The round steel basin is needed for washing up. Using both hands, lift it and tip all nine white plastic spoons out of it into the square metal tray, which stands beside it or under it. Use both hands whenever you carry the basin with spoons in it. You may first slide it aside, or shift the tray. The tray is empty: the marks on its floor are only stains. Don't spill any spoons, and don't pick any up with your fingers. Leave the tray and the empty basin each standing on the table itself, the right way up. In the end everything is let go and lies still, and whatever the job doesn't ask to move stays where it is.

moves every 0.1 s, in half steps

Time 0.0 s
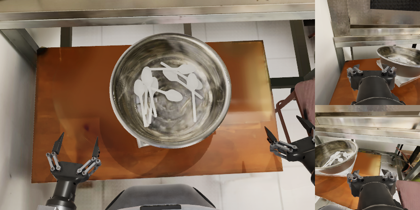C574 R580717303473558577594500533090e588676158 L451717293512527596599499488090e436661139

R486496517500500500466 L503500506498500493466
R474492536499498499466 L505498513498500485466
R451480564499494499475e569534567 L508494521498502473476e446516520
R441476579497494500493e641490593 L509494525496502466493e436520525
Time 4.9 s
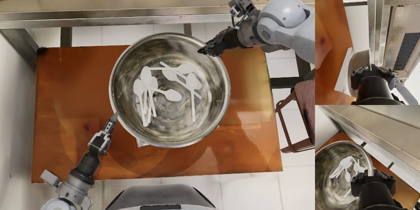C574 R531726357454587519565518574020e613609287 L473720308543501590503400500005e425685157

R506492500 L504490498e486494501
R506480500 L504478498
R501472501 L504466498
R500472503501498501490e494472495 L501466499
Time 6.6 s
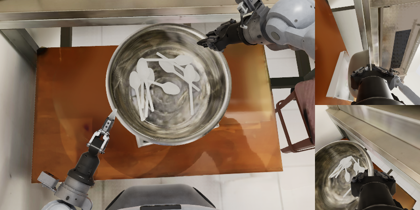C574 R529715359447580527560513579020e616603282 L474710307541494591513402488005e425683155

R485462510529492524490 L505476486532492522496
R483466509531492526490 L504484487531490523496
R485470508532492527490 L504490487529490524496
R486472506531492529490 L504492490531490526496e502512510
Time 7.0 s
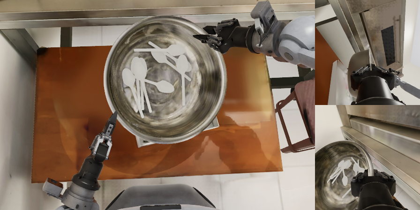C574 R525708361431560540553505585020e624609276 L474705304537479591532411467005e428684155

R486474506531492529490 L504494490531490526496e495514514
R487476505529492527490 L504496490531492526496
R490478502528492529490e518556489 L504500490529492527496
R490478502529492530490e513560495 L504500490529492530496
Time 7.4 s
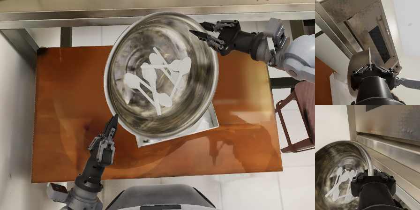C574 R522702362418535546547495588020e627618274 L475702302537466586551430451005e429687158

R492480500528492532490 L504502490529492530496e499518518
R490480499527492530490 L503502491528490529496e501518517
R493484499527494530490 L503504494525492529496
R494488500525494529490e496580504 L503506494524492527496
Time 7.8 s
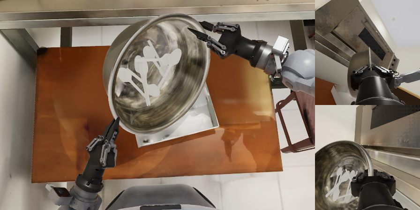C574 R520698362411506546545486589020e627630276 L476701300540457581567454442005e430691161

R494492500519494523490e508596483 L500508494519494523496
R499492499515496519490 L500506497515496516496
R499490499513498518490 L500504497513496515496e531514505
R500488500512498517490 L500504500513496515496e537514504
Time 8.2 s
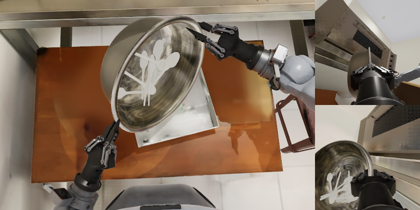C574 R519697362410490543544482588019e627649271 L476701299544453576573470439005e433693162

R501490499512498517490 L499506499512496514496
R499490499513498518490e483610454 L497506500512496514496
R500492497512498517490 L497508500510496515496
R501492499510500515490 L499508501510498512496
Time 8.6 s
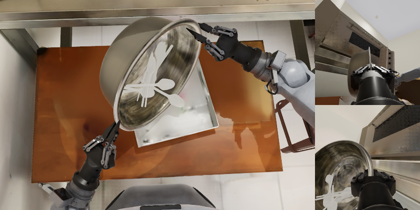C574 R519696361411478540544479587019e625668263 L477702298548451573577483438005e436695163

R500492500508500512490 L499506501506498508496e523510505
R500494500503500508490 L499506501503498506496e527506500
R499492499 L499506501
R499490499e493514493 L499506499
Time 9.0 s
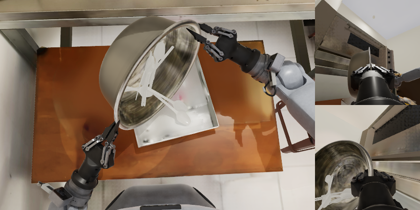C574 R519697361412474539545478587019e622675260 L476702298549451572578487438005e438696164

R499492499e494512495 L500506500
R499492499 L500506500
R499492499 L499506501
R499492499 L499506501
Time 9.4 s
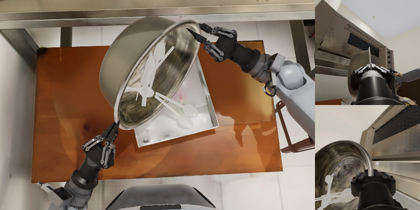C574 R519696361412474539545478587019e621676259 L476702298549451572578488438005e438696164

R499492499 L500506500
R499492499 L500506500
R497492500 L499506501
R497494500 L499506501
R497494500 L499508501
R497494500 L499508501
R499496499 L499508501
R499496499 L500508500
R497496500 L500508500
R497494500 L500506500
R497494500 L500506500
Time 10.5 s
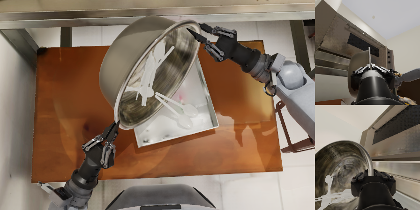C574 R519696361412473539545479587019e621676259 L476702298549450572578488438005e438696164

R497496500 L500506500
R497496500 L500506500
R497494500 L500506500
R499494499 L500506500
R499494499 L500504500
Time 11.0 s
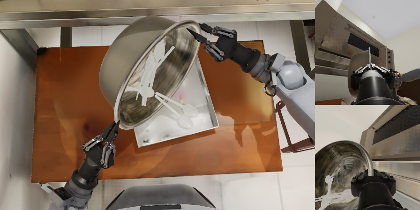C574 R519696361412473539545479587019e621676259 L476702299549451572578488439005e439696164

R497494500
R497494500
R499494499
R499494499
R503486497504500507490 L500496500503502506496
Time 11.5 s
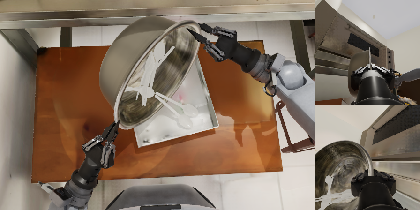C574 R519696361412473539545478587019e621677258 L476702298549451572578488439005e438696164

R507480493510502512490 L499490501507504510496
R510476493513504515490e460576455 L497484503512506514496
R514476494512506517490 L499482504515506514496
R514480494510506515490 L500482503515504514496e503512517
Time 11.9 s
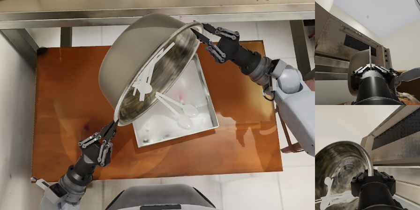C574 R521692359416462538549476584019e614689252 L476700299555450567577499436005e435697167

R512482492510506512490e448564462 L500484503513504512496e512512514
R511486494510504512490e444560467 L500486503512504511496
R511488494509504511490 L499488504510504512496
R508490494507504510490 L497490503509504511496
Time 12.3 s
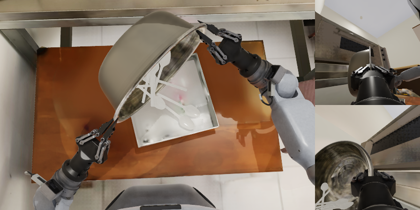C574 R523689358420453537553474581019e604699246 L476698299561451562575509434005e436699169

R508490494507504510490e444542481 L499490501510504510496e506510514
R508490494509504511490e437542482 L499490501510502510496e513512515
R508492497507504510490 L499490504509502508496
R507492496507502510490 L499490504509502508496
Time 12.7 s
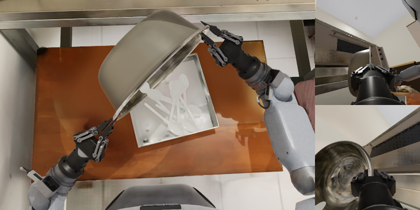C574 R525688357424446536557473578020e594706243 L476697299565451558573517433005e436701171

R507492496507502510490e442528492 L500490503509504508496
R507496496506504508490 L497492503509504508496
R507496496506504508490 L497494503510502507496e512512517
R505496494507502507490 L499494501510502507496e515512516
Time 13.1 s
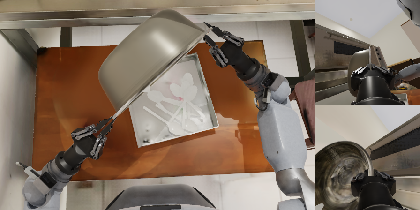C574 R526686356428440534560471575020e584710242 L476696300569452554570525433005e436702174

R506496497506502508490 L497494503507502507496
R507490496504502507490 L496484504507502507496
R505480494506504505490 L497478503507504507496
R508466491507504507490 L497464503510504507496
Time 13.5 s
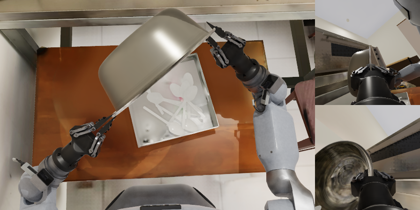C574 R527684355431436533563471572020e578712242 L476694300572452550567530433005e436703176

R507458493507502507490 L497456503510504507496
R507450493507502507490 L499448501509504505496
R507448493504502507490 L497444500509502505496
R505448491504502507490 L497444500509502505496
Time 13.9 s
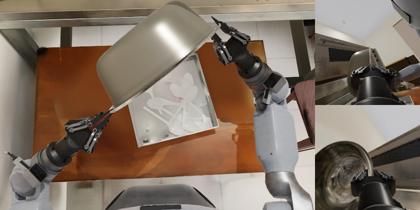C574 R529675353435431532565470570020e577713240 L476685300575453546564536432005e433703177

R505448491506502505490 L499444501509502505496
R504458496 L499456501506502505496
R501468496503502503490 L497466500
R500486497 L497482500
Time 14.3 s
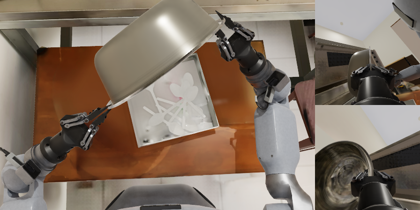C574 R530668352437429531567470568020e577713239 L476678301577454544563539433005e431703178

R499494499 L497490500
L497494500
L499496499
L499496499
L499496499
L499496499
L499496499
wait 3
R490502502494498495490 L493496499496500493496
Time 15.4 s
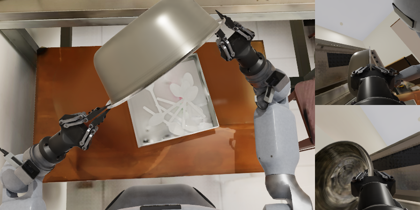C574 R529667353437429531567470568020e577713238 L475677300577453544563539433005e431702177

R480500504485498489490 L486496498488500489496
R462502503475498477490 L473498491475498477496
R445502501465496467490 L461498486464496469496
R433504498462496462490 L455502480458494463496
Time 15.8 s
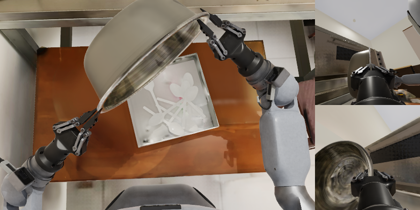C574 R520670354425451544560475576020e584712233 L469677299567450556569512429005e431697168

R430504495463494460490 L453504478459494462496
R426512494463492460490 L451510476459494459496
R425516496463492460490 L450512475458494460496e483424430
R422522493465492459490 L449516472459492459496e476414432
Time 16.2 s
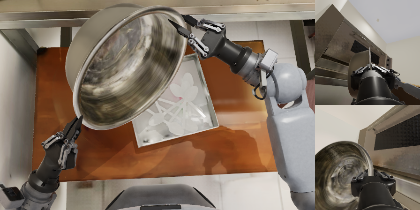C574 R505675354413489549550484585019e594708235 L457679295549453573570471435005e432684154

R423524491466490457490 L454520468459492459496
R422534490466490457490 L456526465459492459496
R418538489466488457490e502466606 L455528463462490459496
R427538490472488463490 L463530466468490464496e487420461
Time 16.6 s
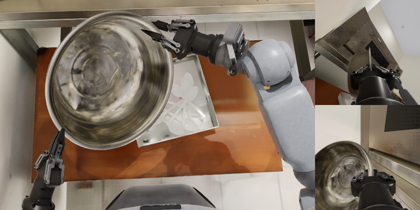C574 R489683351413528540540495591019e599699253 L447684288530464588560435453005e432668143

R437534491479488470490 L471526470475492471496e474428473
R446538491481490474490 L476526473478494474496
R456544489482490470490e579330620 L482528472479496475496
R451550488482488470490e533336618 L481532471479494472496
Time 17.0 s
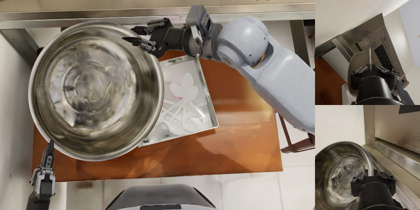C574 R478690349417549528534503594020e609674276 L440690283518474595548418468005e430656138

R447552486482488470490 L478534471481492471496e490450488
R436566481480484465490 L472544463479488467496e488448489
R426576477479482461490e409338618 L469552457476486464496
R418592473479480458490e368346609 L466566452476484461496
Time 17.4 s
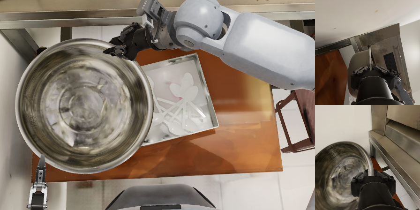C574 R464703344430571510525511596019e597645299 L432700275502487599528405487005e430647135

R414598472482478458490 L466574449479482461496
R417606472483476462490 L471584451482480464496e499492499
R421610473485478467490e313450539 L474588454486480468496e492506503
R450592483489488476490e366474518 L488574472492490479496
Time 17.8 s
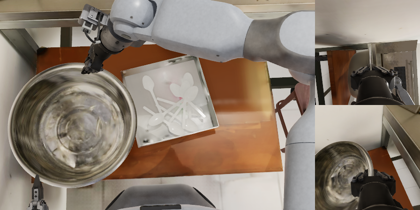C574 R447724337449586492513517598019e565630311 L425718264486502599506400503005e431645135

R474564495497494489490 L498554487500496489496
R493542504 L504530501503500494496
R499532504e476498499 L506522503e481524512
R500520506e480486501 L506512505e474518511
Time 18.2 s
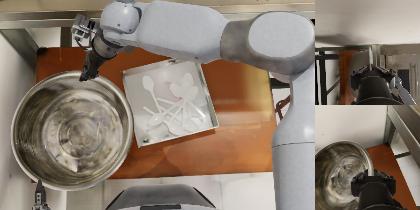C574 R445732336452587489512519597019e556630312 L424726263485503599503400504005e430649136

R502512507 L509506505
R502508507 L509502505
R502508507 L509500505
R503506506 L509500505
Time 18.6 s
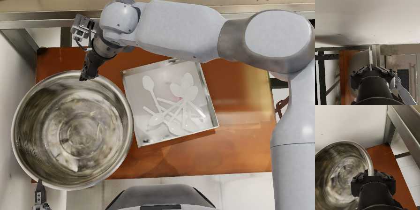C574 R445732336452587490512518598020e554628312 L424726263485502599503400503005e428650137

R502506504 L510500504
R502506504 L510500504
R502506504 L510500504
R502506504 L510500504
R502506504 L510500504
R503506506501500499540 L509500503501500499540
R503504506501500499540 L509500503501500499540
R504500504500500500540 L503500500501500499540
R507496507500500500521e493480499 L501500499500500500534e485498505
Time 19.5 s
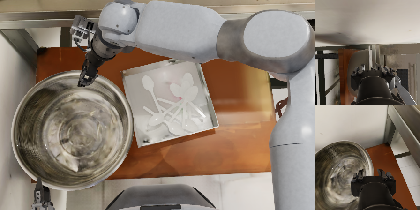C574 R445733336452587490512518598060e554627312 L425726263485502599502400502049e429650137

R513470509500500500508e501460499 L497502483500496500521e489492500
R519444515 L496500469500494500511
R522424518 L496502458499492499500
R525416518 L493498455499490499500
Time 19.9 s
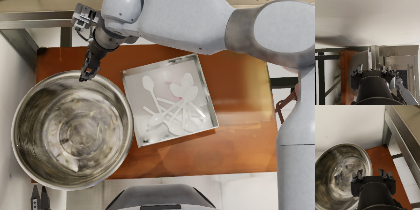C574 R448722338453588490512518598065e556618311 L424725258481501598503400502064e429647136

R517434514 L493484463499492499500
R512454511 L495470473e488458495
R507476504e494462492 L497464486500496500500e479462499
R506480505e488460492 L501472493
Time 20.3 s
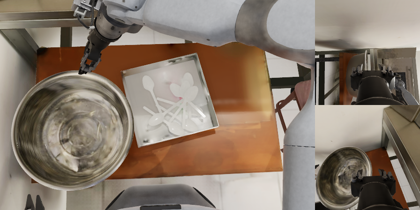C574 R450713339452587490512518598065e558611310 L423720253477502597503400502064e428640135

R509492508 L503484497
R507498504 L500494497
hold
hold
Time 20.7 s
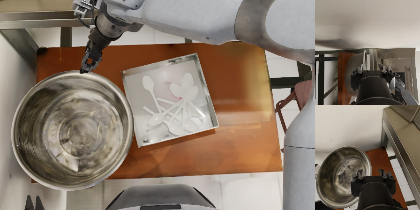C574 R450712339453588490512518598065e557609309 L423718253477502597502400502064e428639135

R502500504
R502500504
R502500504
R502500504
R502500504
R502500504
hold
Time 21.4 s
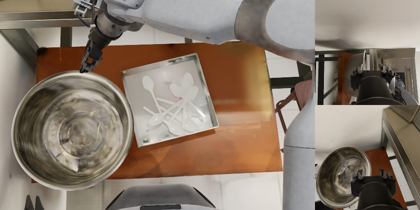C574 R450712340452587490512518598065e557609309 L423718253477502597502400502064e428639135

hold
hold
hold
hold
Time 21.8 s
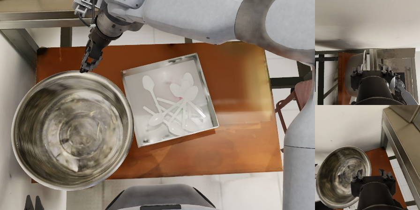C574 R450712340452587490512518598065e557609309 L423718253477502597502400502064e428639135

hold
hold
hold
hold
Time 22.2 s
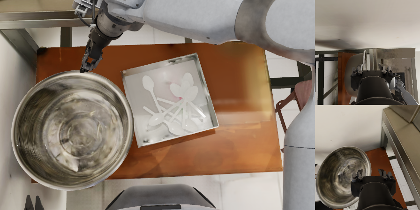C574 R450712340452587490512518598065e557609309 L423718253477502597502400502064e428639135

hold
hold
hold
hold
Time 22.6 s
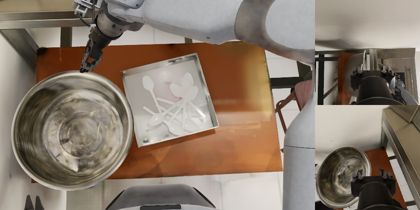C574 R450712340452587490512518598065e557609309 L423718253477502597502400502064e428639135

done
